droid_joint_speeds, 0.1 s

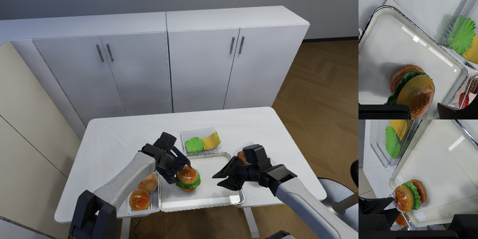R joints 16 64 51 -39 -23 69, 236 -113 134, 43 53 -73, -54 -50 -68, 35. L joints -32 100 82 -47 12 -71, 298 12 96, 24 -39 -89, 53 -72 45, 74. Camera -63 48 824, 68 -4 -73, -9 -100 -3

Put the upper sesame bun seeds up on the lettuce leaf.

[0.00, 0.00, 0.00, 0.00, 0.00, 0.00, 0.53, 0.21, -0.74, -0.59, 0.11, 0.30, 0.15, 0.00]
